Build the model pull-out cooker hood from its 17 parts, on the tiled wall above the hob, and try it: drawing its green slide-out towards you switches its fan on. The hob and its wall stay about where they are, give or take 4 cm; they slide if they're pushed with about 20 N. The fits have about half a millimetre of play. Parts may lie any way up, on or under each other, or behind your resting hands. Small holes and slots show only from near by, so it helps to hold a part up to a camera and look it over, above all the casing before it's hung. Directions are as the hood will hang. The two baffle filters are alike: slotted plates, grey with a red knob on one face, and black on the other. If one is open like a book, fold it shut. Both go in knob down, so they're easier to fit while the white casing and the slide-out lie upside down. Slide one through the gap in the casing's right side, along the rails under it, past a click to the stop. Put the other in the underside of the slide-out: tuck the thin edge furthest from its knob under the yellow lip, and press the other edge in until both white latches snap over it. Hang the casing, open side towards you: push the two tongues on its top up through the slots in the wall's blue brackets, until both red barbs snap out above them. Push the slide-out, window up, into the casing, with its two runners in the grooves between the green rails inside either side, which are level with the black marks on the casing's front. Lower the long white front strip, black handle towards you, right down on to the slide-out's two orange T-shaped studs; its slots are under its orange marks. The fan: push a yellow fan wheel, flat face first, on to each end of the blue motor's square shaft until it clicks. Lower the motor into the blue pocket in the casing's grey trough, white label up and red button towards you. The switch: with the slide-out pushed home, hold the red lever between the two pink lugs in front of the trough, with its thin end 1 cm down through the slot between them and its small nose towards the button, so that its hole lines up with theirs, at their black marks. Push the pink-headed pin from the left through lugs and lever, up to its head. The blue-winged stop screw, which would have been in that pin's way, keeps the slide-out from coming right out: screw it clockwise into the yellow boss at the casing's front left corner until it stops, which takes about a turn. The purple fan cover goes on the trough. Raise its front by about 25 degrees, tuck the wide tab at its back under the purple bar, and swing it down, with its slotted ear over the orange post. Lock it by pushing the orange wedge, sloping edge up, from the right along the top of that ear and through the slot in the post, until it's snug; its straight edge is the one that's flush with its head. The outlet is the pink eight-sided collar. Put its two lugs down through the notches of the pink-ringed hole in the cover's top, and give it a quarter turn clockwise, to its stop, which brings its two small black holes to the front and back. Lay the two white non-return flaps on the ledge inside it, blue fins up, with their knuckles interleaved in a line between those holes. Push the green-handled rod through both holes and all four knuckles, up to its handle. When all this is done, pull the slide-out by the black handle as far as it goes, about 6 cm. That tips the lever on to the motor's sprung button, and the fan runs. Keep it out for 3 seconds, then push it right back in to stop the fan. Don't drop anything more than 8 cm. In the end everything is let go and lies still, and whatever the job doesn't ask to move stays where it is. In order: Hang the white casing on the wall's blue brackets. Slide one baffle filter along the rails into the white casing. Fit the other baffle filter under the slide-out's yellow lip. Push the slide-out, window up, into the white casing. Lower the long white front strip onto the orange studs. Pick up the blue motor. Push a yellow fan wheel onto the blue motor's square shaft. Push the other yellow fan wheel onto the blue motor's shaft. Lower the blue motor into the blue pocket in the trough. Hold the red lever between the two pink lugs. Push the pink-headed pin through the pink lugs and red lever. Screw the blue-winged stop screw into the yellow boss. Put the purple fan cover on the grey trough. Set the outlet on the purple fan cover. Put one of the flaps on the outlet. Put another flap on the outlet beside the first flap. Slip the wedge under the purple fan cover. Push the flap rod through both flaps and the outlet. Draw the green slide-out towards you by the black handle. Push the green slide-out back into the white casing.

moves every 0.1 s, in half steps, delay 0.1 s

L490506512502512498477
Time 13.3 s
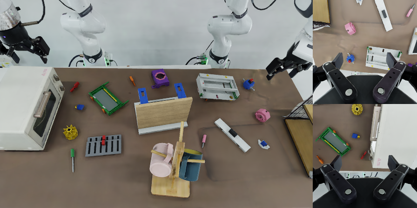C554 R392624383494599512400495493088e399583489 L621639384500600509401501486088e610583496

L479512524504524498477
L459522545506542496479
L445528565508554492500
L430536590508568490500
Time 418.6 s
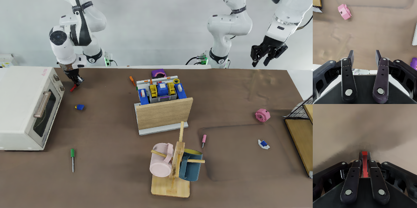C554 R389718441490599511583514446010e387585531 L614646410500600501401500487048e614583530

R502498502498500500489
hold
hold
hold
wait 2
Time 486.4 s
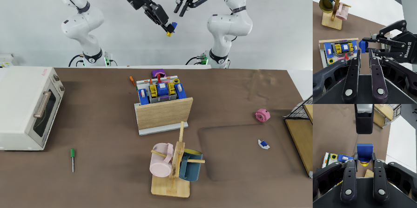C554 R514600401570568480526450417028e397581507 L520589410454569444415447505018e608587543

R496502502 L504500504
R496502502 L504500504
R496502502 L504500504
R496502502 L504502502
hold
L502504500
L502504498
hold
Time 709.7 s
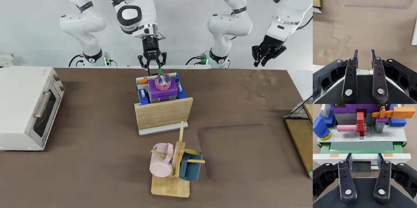C554 R501674418515568429402501480051e409584530 L614645410500600500401500487028e616583530

R521532474508498498500
R525532477508498498500
R525532477508498498500
R525532477508498498500
R523532477508498498500
R521532476508498498500
R521532476508498498500
R521532476508498498500
R521532476508498498500
R521532476508498498500
R521532476508498498500
R521532476508498498500
R521532476508498498500
R521532476508498498500
R521532476508498498500
R521532476508498498500
R521532476508498498500
R521532476508498498500
R521532476508498498500
R500500500500500500500
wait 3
R500500496
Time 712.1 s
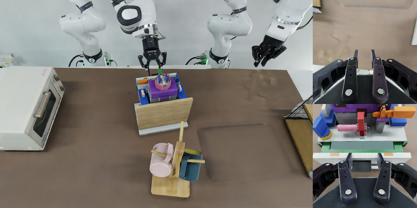C554 R501674418516569429402501480051e409584530 L614645410500600500401500487028e616583530

R500500494
R500500496
R500500496
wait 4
R504500494
R504500490
R504500486
R504500482
R504500480
R505502476
R511502476
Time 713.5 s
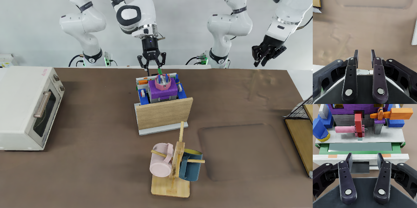C554 R500673417515568429402501481051e409584530 L614645410500600500401500487028e616583530

R515504474
R519506474
R523508477
R520510478
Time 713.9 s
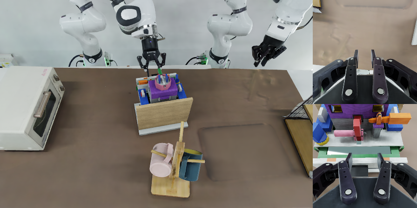C554 R500673415515568428402500481051e409584529 L614645410500600500401500487028e616583530

R518510480
R514508480
R512508480
R510508482
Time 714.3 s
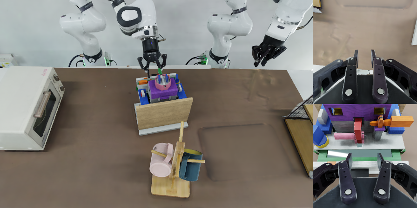C554 R501673413515568428402500480051e410584527 L614645410500600500401500487028e616583530

R510508482
R512508484
R512508488
R518508490
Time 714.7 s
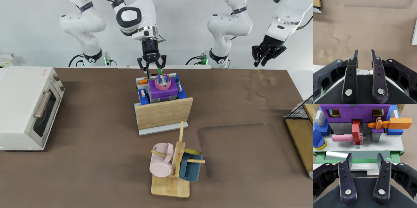C554 R500673412514568428402500481051e410584526 L614645410500600500401500487028e616583530

R522508493
R522508493
R520508490
R514508490
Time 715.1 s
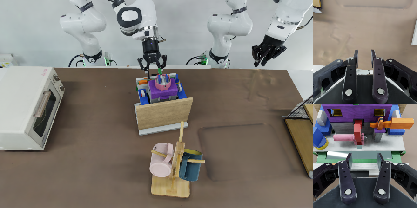C554 R501673412515568428402500480051e410584526 L614645410500600500401500487028e616583530

R510508488
R510508490
R512508490
R512508490
R512508490
R512506492
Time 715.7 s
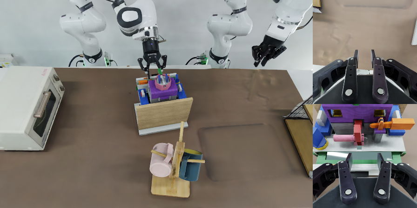C554 R501673412514568428402500480051e411583525 L614645410500600500401500487028e616583530

R512504494
R508502498
R506500500
hold
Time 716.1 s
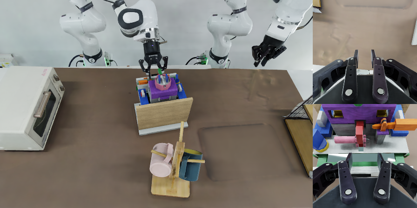C554 R502674411515569429402501480051e412583523 L614645410500600500401500487028e616583530

hold
hold
R496498502
R496498502
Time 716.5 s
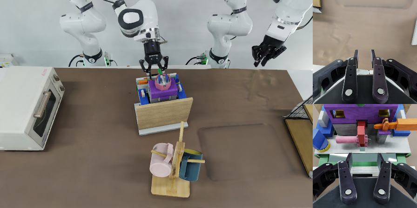C554 R503674411516569429402501480051e412583523 L614645410500600500401500487028e616583530

R496498502
R496500502
R496500502
R496500502
R494492506500500500507
R494486512500500500507
R494478516500500500507
R493472522
R491480536492500500500
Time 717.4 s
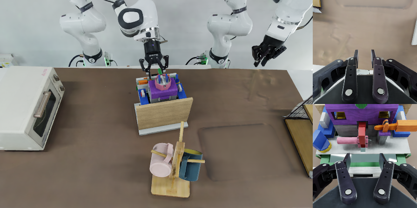C554 R503673411516568429402502480058e411583524 L614645410500600500401500487028e616583530

R487490546482500500500
R483500554474502497500
R479502556466502497500
R475510537466504497500
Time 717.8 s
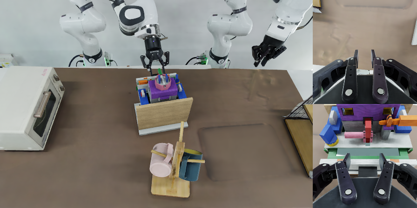C554 R505672417518563425402503478058e412585530 L614645410500600500401500487028e616583530

R474514517468504497500
R478518503472504499500
R482520496474504499500
R490518494474502497500
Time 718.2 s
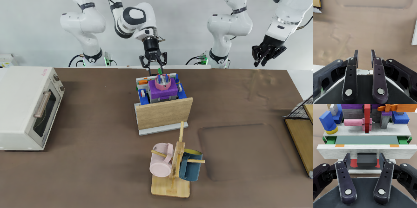C554 R502679422518552417402501479058e421593545 L614645410500600500401500487028e616583530

R496516496474502497500
R496500494478502497500e560578573
R498486494482502500500
R502474496486500498500
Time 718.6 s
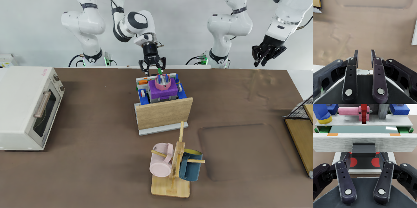C554 R501684421518547414402500480058e430601552 L614645410500600500401500487028e616583530

R506474498490498498500
R508476500494498496500
R508478498494498496500
R508478498494500496500
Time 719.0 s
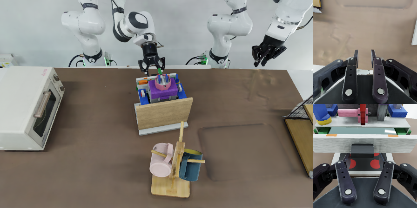C554 R501683421518545412402499480058e431604555 L614645410500600500401500487028e616583530

R506480498e500508510
R506484498
R506490500
R506496502
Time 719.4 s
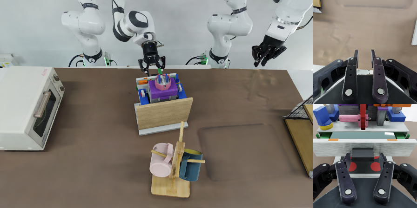C554 R501681421518542411402500480058e432605557 L614645410500600500401500487028e616583530

R504500502
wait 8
R502502496
R502504490502500502500
R504504484
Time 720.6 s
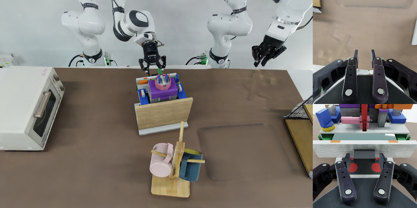C554 R502680421519542411402500480058e432606557 L614645410500600500401500487028e616583530

R505506478
R505506472
R507510470504500500500
R507510476
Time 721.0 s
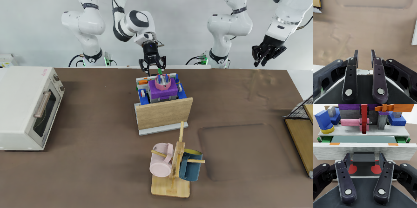C554 R502680419518541411402500480058e433606556 L614645410500600500401500487028e616583530

R506510484
R504508488
R504508492
R504508492
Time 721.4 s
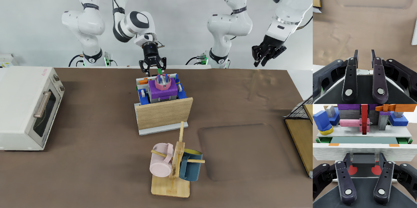C554 R502680418519542411402500479058e435606555 L614645410500600500401500487028e616583530

R504506492
R502506492
R502504492
R500502494
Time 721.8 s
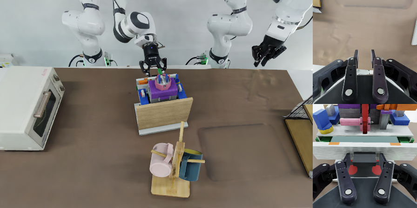C554 R503681417519543412402500479058e436606555 L614645410500600500401500487028e616583530

hold
hold
hold
hold
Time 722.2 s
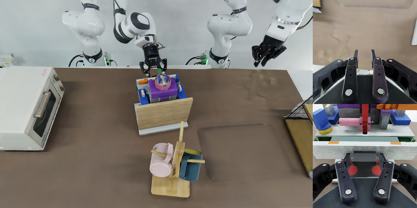C554 R503681417519543412402500479058e437606554 L614645410500600500401500487028e616583530

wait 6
R500498498
R500498492
R502498488
R502498484
R504498480
R505498478
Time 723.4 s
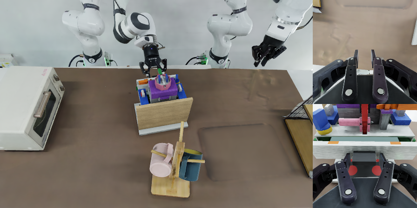C554 R503681416519544412402500479058e438606553 L614645410500600500401500487028e616583530

R504498480
R504496486
R504496490
R504496494
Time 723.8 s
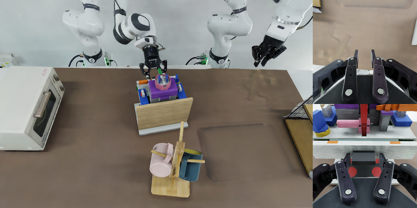C554 R503682414519544412402500479058e440607553 L614645410500600500401500487028e616583530

R504496494
R504496494
R504496494
R504496494
R504496494
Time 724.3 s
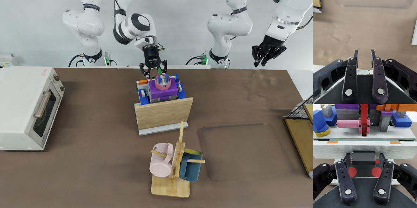C554 R503682414519543412402500479058e440608553 L614645410500600500401500487028e616583530

R502496494
R502496494
R502496496
R502496496
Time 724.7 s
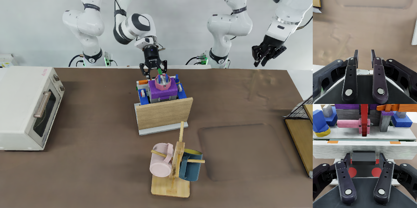C554 R503682414519543412402500479058e441609554 L614645410500600500401500487028e616583530

R502496496
R500496506500500500522
R498498516502500500522
R495498526502500500520
